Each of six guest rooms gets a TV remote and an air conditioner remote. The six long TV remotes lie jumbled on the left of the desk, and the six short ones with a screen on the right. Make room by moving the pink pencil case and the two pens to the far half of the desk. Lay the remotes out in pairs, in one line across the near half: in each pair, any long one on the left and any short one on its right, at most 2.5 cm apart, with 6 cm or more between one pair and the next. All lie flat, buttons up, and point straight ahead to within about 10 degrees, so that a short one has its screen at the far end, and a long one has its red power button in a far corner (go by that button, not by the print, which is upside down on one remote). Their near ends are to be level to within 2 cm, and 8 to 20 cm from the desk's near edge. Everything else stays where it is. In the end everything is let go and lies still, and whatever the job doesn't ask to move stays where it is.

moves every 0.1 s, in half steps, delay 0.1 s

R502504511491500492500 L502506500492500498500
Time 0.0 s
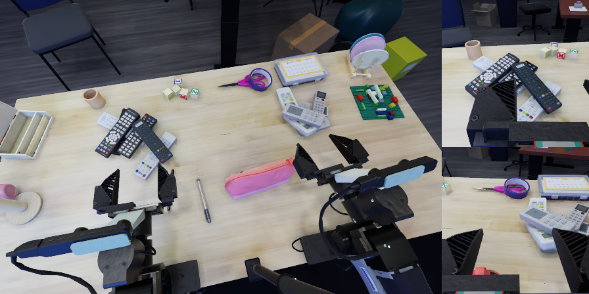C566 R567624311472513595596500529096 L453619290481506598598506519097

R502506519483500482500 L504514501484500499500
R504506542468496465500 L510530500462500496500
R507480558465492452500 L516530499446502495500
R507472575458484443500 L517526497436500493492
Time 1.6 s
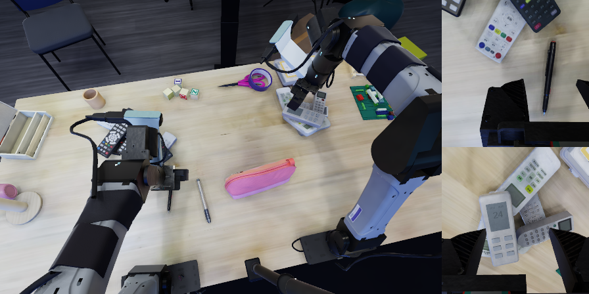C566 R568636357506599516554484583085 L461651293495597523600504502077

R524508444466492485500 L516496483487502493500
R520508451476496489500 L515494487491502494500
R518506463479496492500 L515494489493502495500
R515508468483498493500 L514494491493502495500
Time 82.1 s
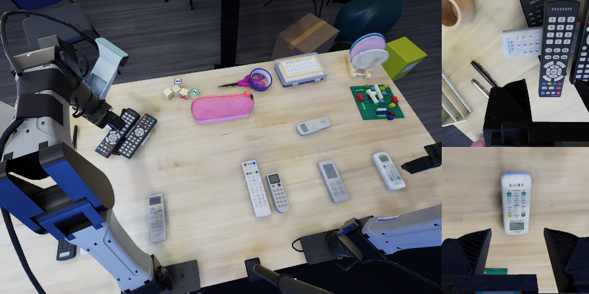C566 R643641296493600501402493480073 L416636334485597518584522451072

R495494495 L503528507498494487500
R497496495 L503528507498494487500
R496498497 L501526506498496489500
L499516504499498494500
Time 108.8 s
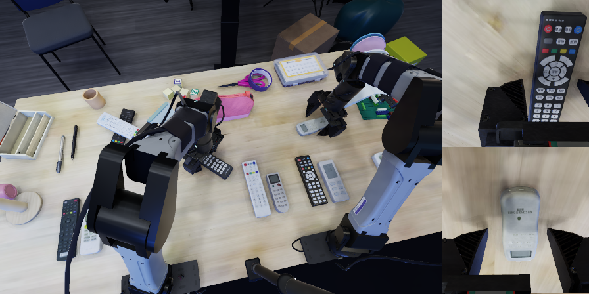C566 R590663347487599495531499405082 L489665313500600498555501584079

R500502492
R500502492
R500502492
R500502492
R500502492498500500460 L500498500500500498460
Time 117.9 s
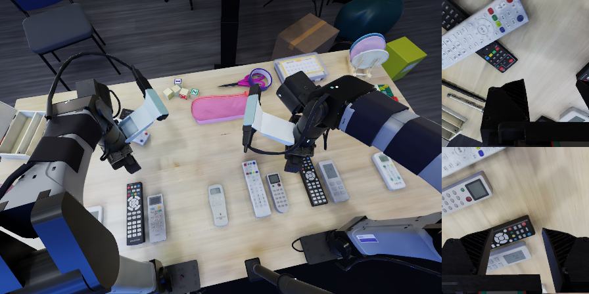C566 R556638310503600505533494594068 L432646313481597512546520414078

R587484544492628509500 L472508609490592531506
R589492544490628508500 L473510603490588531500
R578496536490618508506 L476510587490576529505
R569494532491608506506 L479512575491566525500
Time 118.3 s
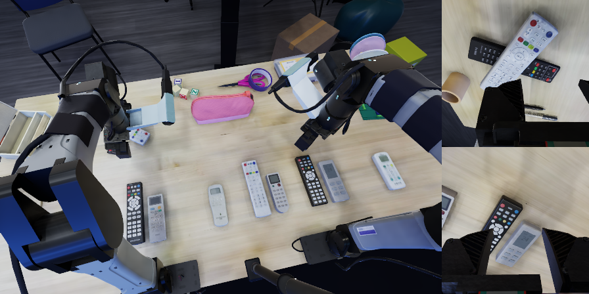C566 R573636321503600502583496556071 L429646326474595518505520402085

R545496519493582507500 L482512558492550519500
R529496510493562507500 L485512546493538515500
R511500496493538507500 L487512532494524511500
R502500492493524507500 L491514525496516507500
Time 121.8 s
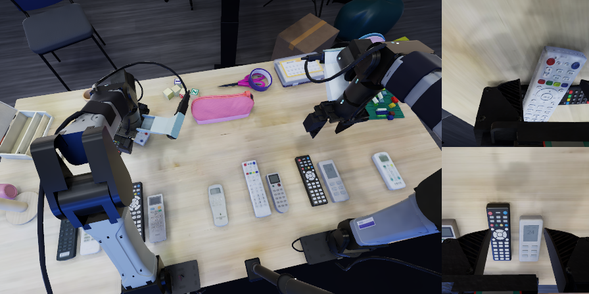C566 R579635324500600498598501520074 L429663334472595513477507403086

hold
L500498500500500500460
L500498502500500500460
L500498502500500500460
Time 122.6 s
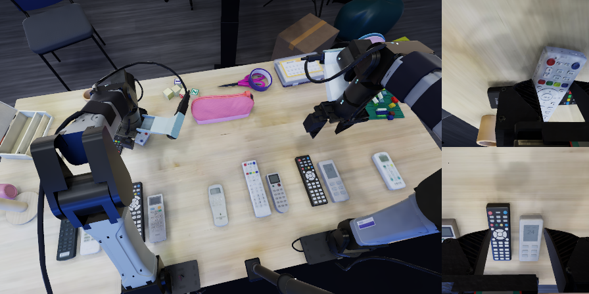C566 R579636324500600498598501520074 L429663334472595513477507403053

L500458502506500501490
L507414495510490500490
L517370487517480497490
L544372462521448488490
L572384447526418481490
L596420429524396474490
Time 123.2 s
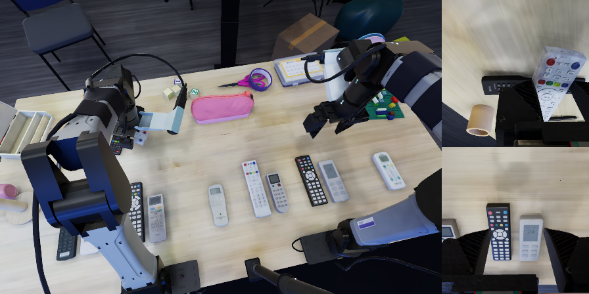C566 R579636324500600498598501520074 L432652330472595513496513401053

L610462408517384467490
L609486395509376463490
L605486395507372465490
L603476402508368469490
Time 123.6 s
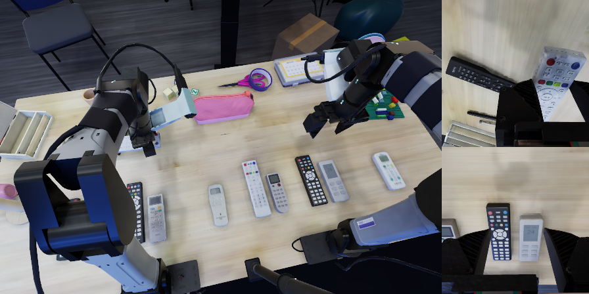C566 R579636324500600498598501520074 L448651318480598504548513414053

L606470407507368473490
L609470406505366475490
L609476404500366478490
L606478399496364479490
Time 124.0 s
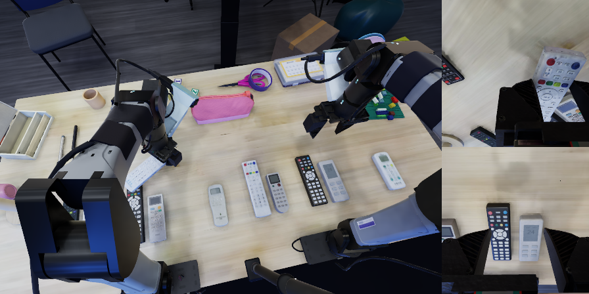C566 R579635324500600498598501520074 L462651306489599497590509457053

L606480401491364482490
L595498411491378484490
L585514423490392488490
L560522447492424490490
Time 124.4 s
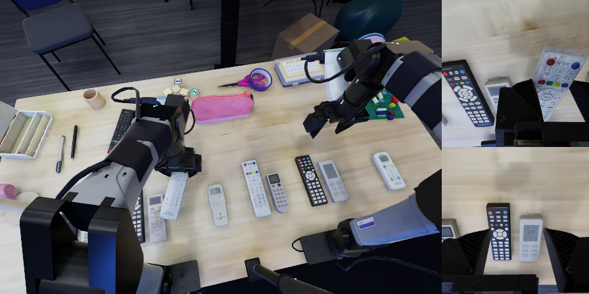C566 R579635324500600498598501520074 L476653292498599487599504511053

L541520478500448492490
L526506503507470493490
L519498506507482493490
L516492503505490493490
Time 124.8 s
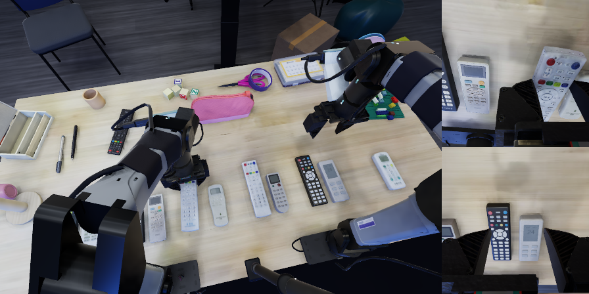C566 R579635324500600498598501520074 L479657290500599486595504530053

L515490499505494493490
L513490496503496495490
L511490494503496495490
L511488498503498495490
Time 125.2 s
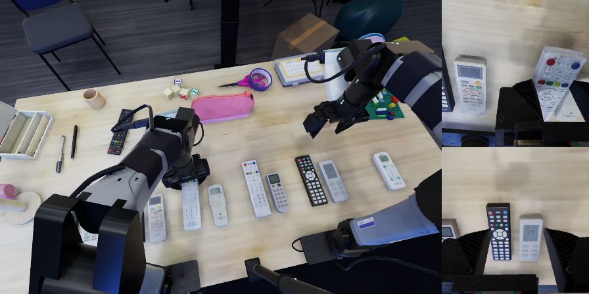C566 R579635324500600498598501520074 L479657290502599486595503532053

L507488497
L504490501
L502494500
hold
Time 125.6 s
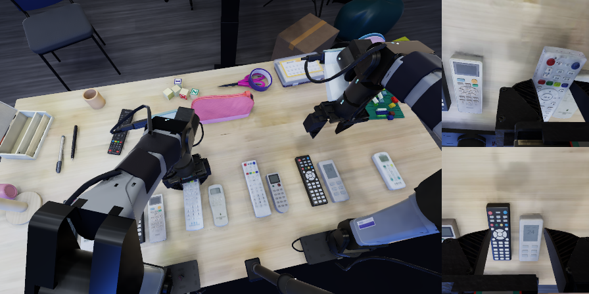C566 R579635324500600498598501520074 L480656290504599488595500533053

hold
hold
L500512498500494498490
L503524496501490496490
L502536498501490496490
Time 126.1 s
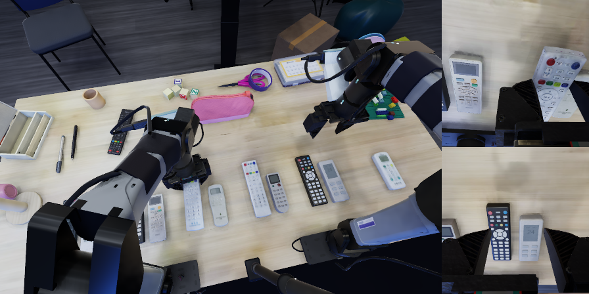C566 R579635324500600498598501520074 L480657288504599487594500534053

L503540507503492496490
L501534515504496499490
L501530515
L500522512
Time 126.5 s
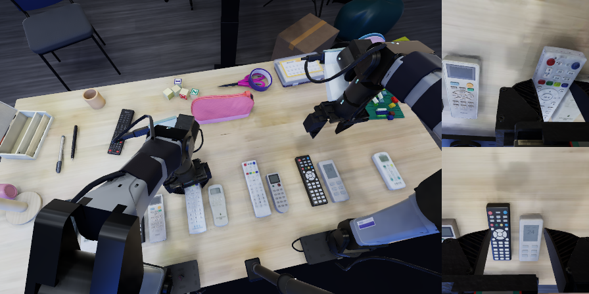C566 R579635324500600498598501520074 L481661288506599489593498536053

L498520508
L497518504
L498518502
L498518500
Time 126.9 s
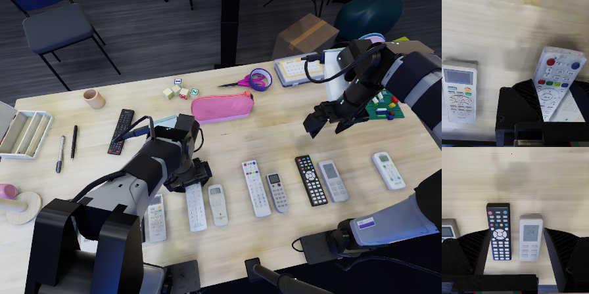C566 R579635324500600498598501520074 L481661289506599490593498536053

L496518499
L496516499
L498508500
hold
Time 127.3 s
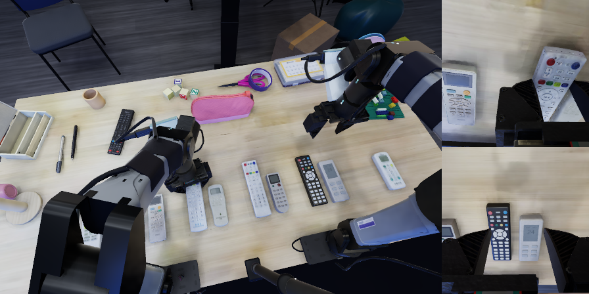C566 R579635324500600498598501520074 L481663289506599488593499536053

hold
hold
L498500502500498500514
L498500502500498500507
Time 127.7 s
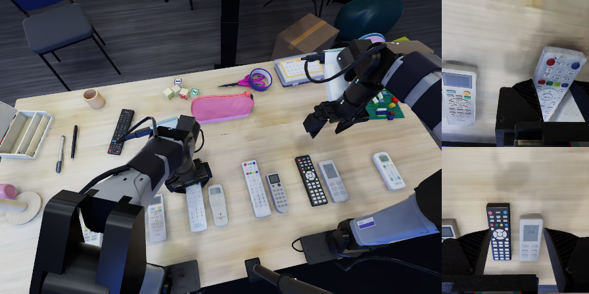C566 R579635324500600498598501520074 L481663289506599488593499537053

L500500500500500500506
hold
hold
hold
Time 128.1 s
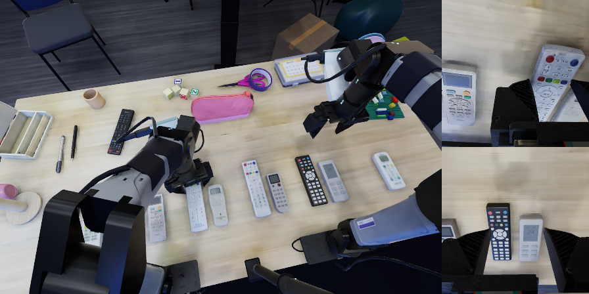C566 R579635324500600498598501520074 L481663289506599488593499537061

hold
L500484500
L500468500
L500428502
L500390502
L466384528505508503500
L430394543507516505500
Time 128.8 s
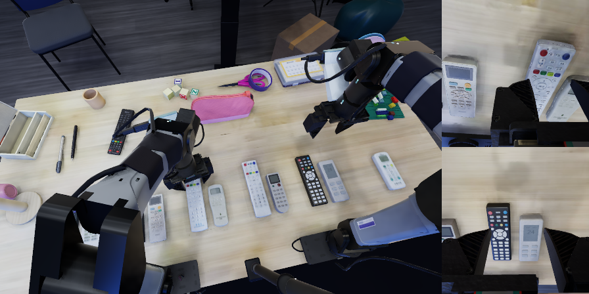C566 R579635324500600498598501520074 L481654293506599490593498536061

L388432561508524510506
L365466571505532515506
L354496579502542521507
L352506585502546523500
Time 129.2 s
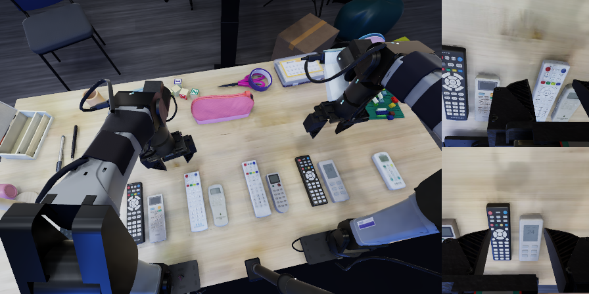C566 R579635324500600498598501520074 L464647306504600496595497531067

L353498593505548524506
L352492599509548524500
L351490603509548524506
L351494601507548526500
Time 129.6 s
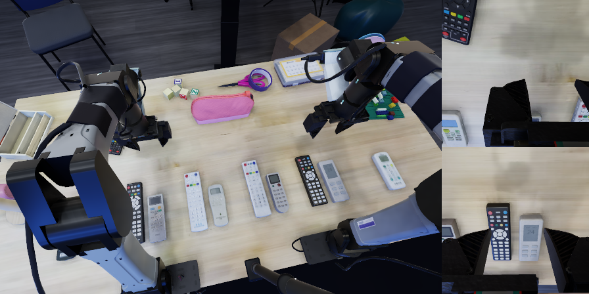C566 R579635324500600498598501520074 L442648323496600502599504514074

L361496590503544525505
L374498577499542524500
L407496549496534520500
L431494527495526515500
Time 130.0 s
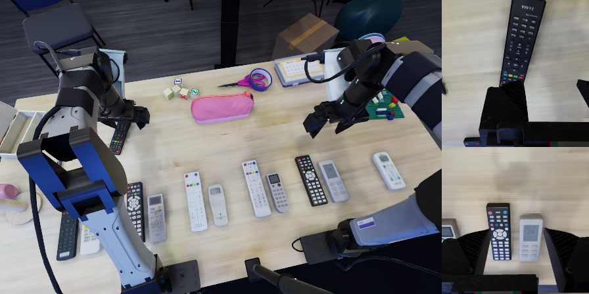C566 R579635324500600498598501520074 L423650340488599509599512498078

L463492503492518511500
L476492495492512509500
L484492491495508507500
L484494491495506507500
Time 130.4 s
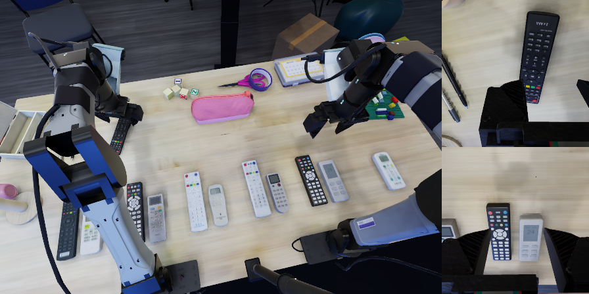C566 R579635324500600498598501520074 L420649341487599509599514492078

L483494493495504507500
L483494493496504507500
L485496495497502505500
L489498496
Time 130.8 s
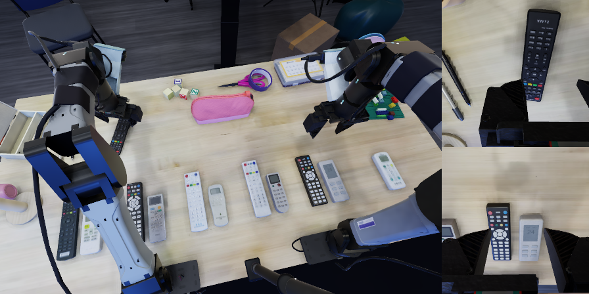C566 R579635324500600498598501520074 L419649341485599508598516490078

L493498496
hold
hold
hold
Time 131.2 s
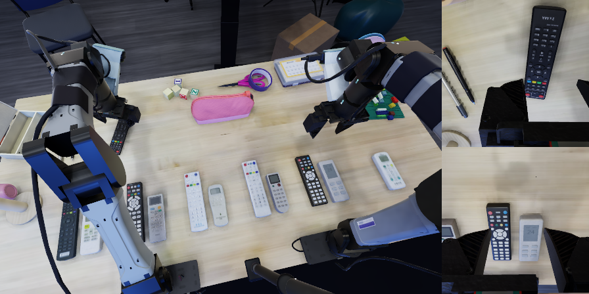C566 R579635324500600498598501520074 L418649340484598507598517490078

hold
L491520502498504491500
L481538502493506482500
L480566500488508477500
L487588491481506472500
L509570485484506476500
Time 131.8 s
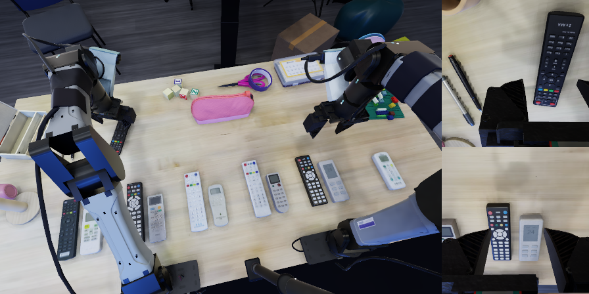C566 R579635324500600498598501520074 L411657341488599502598513488078

L526544491492506480500
L533516490497506485500
L529508498500504488500
L528508502502504490500
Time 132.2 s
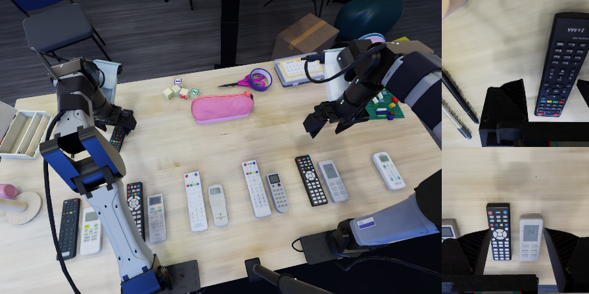C566 R579635324500600498598501520074 L411664339492600497599507486079

L525506507504502491500
L523504509506502491500
L520498512507502493500
L522498511505502493500
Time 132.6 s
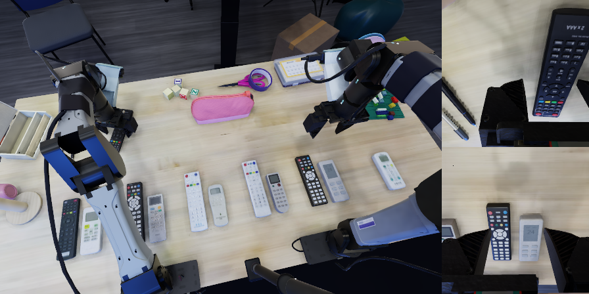C566 R579635324500600498598501520074 L411665338493600495599506486079

L522496513507502493500
L520496512507502493500
L520496512507502493500
L518496510505502493500
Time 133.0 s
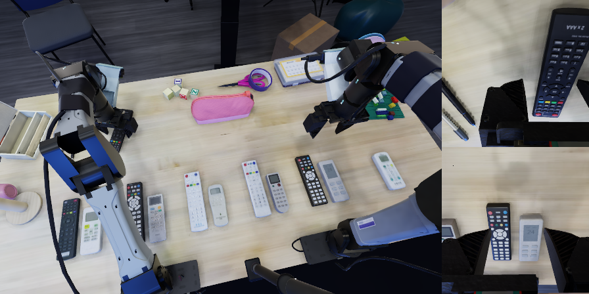C566 R579635324500600498598501520074 L412665338493600496599506486079

L515496509505500493500
L511496506505500495500
L505496505
L502494502
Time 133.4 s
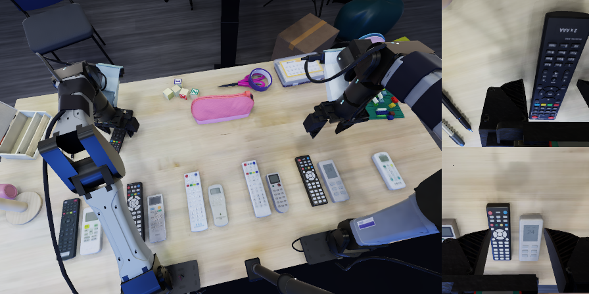C566 R579635324500600498598501520074 L413665339497600498599503486079

L500494502
L498494502
L498494502
L498494502
L496494501
L496494501
L496494501
L498494502
L496494501500500502460
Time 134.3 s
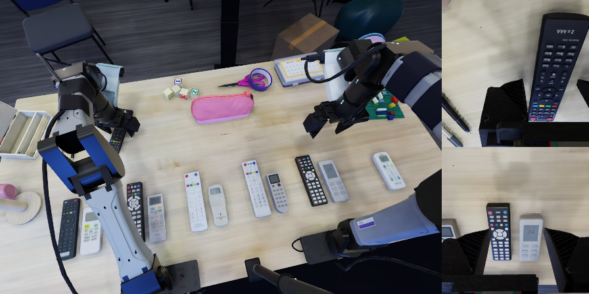C566 R579635324500600498598501520074 L414665339497600498599502486079

L496494501500500502460
L495494503500500502460
L498500498498500502460
L502506492496500501460
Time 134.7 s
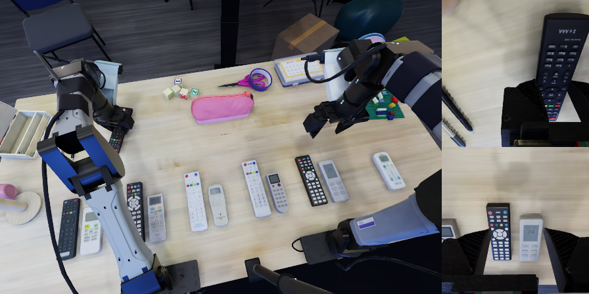C566 R579635324500600498598501520074 L413663341496600501599504486044

L502512488494500499460
L502490488496500501490
L502468488500500502490
L513418488507508505490
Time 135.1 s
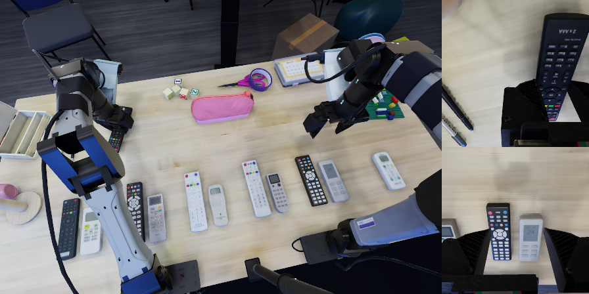C566 R579635324500600498598501520074 L413663340497600500599503486044

L522370490515516509490
L573374480513554509490
L618400473508588510490
L652450465500616508490
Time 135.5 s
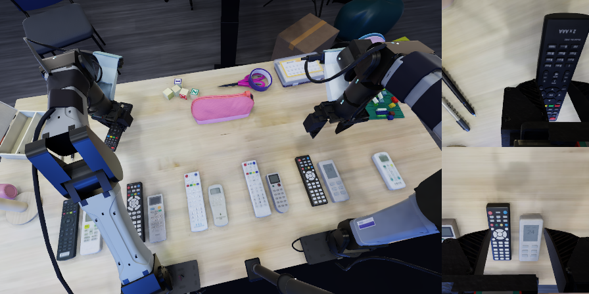C566 R579635324500600498598501520074 L422649335495600501595505469044

L658488477501628506490
L648506485503632505490
L640504483505632505490
L640492483508632502490
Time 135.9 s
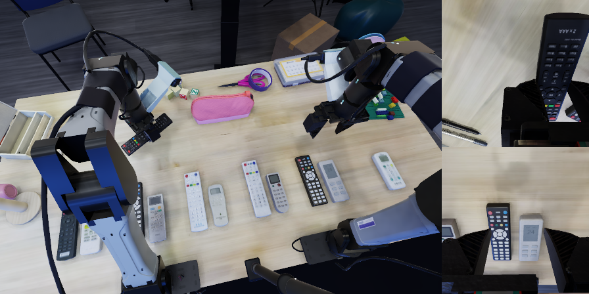C566 R579635324500600498598501520074 L451651326496600497555499417044

L644484484510632500490
L649484481509632498490
L650492475505632495490
L636520474505620495490
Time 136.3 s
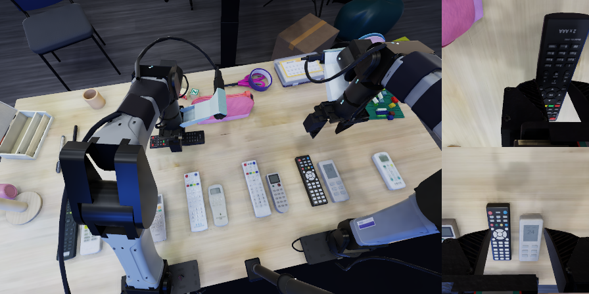C566 R579635324500600498598501520074 L476651321496600499491498400044

L624548474504610493490
L576562485504574493490
L538562504508542491490
L516550513508518491490
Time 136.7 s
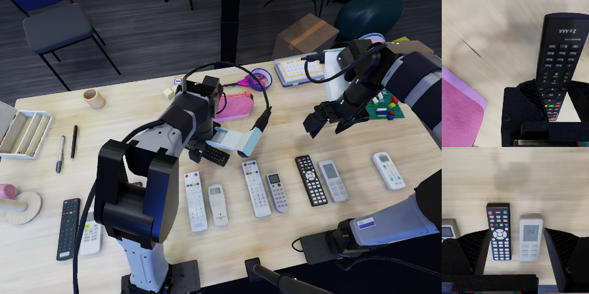C566 R579635324500600498598501520074 L492658315496600499448497415044

L505542515505506493490
L504530513504504493490
L503526507
L500526498
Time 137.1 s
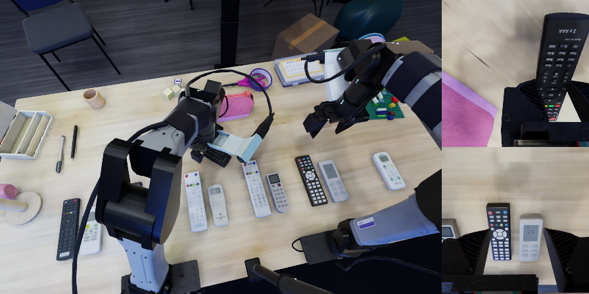C566 R579635324500600498598501520074 L492661317497600503445501416044

L499524496
L499524494
L499524494495500495490
L499522494
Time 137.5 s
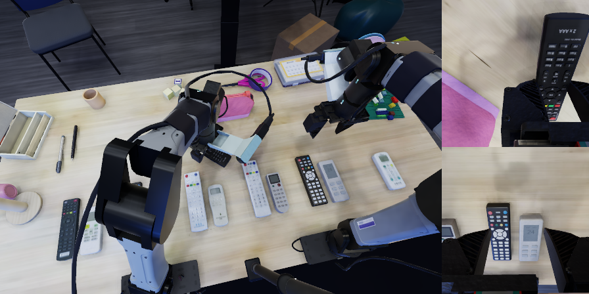C566 R579635324500600498598501520074 L492662317498600503445501416044

L503514496
L504506499
L504500501
hold
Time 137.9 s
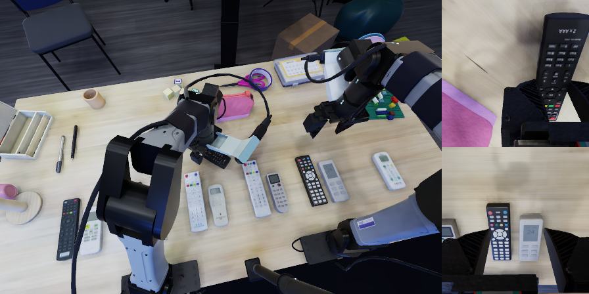C566 R579635324500600498598501520074 L492664317499600501445501416044

hold
hold
hold
L500500500500498502514
L500500500500498502507
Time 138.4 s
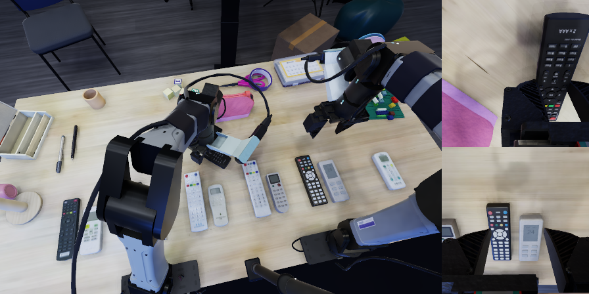C566 R579635324500600498598501520074 L492664317500600501445501417044

L498500500500498502507
hold
hold
hold
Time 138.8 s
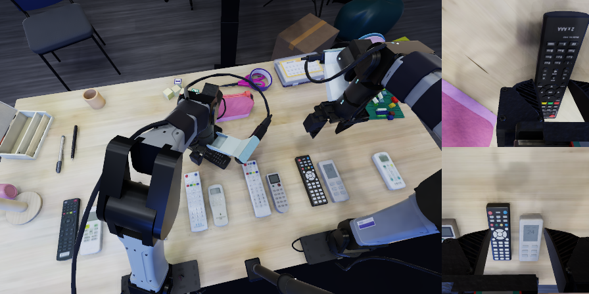C566 R579635324500600498598501520074 L492664317500600501445501416052

hold
L500482500502500500500
L500464500
L500426500506500499500
L500386500511500498500
L476368489511470498500
L454360476511440496500
R478504500500494500500 L424388462507404495506
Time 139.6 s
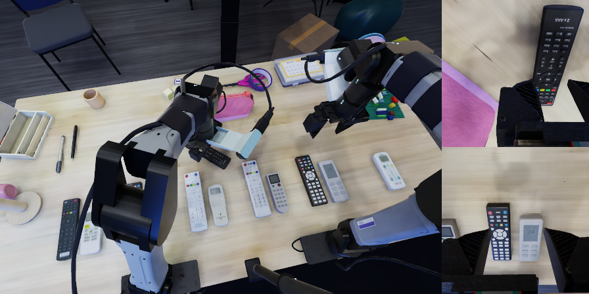C566 R579635324500600498598501520074 L491652317500600504453504412052

R456506497500488500500 L406422452501382494506
R403512495502476502500 L401450443497370495507
R360520494502466502500 L405468434491366494500
R334526495504462503500 L411470435493364495506
